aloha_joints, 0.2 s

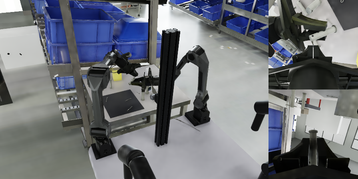R joints 34 97 -30 -29 -59 4, 291 5 120, 52 84 -14, -85 50 -17, 13. L joints -33 100 -85 -34 55 17, 315 -16 158, 12 -65 -75, 60 64 -47, 1. Camera -811 448 870, 77 -31 -56, -38 -93 0
[-0.569, 1.744, -1.478, -0.599, 0.957, 0.296, 0.02, 0.588, 1.690, -0.528, -0.508, -1.022, 0.065, 0.15]

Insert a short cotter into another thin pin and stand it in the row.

[-0.569, 1.744, -1.478, -0.599, 0.956, 0.296, 0.00, 0.589, 1.690, -0.527, -0.504, -1.022, 0.064, 0.00]
